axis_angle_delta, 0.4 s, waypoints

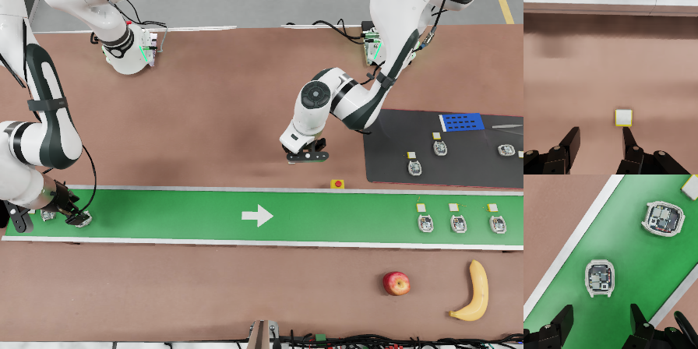R 642 -538 144, 0 0 -100, -81 -59 0, 66. L 434 143 72, -2 2 -100, 2 -100 -2, 49. Camera 859 22 1055, -33 -1 -94, 0 100 -2

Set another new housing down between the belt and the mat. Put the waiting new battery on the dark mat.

right position: 1.8 -1.3 -0.4; rotation: 0.04 -0.10 0.99 0.7; gripper: 6.6
left position: 0.0 -2.2 -1.0; rotation: -0.84 -0.54 0.04 0.9; gripper: 4.9
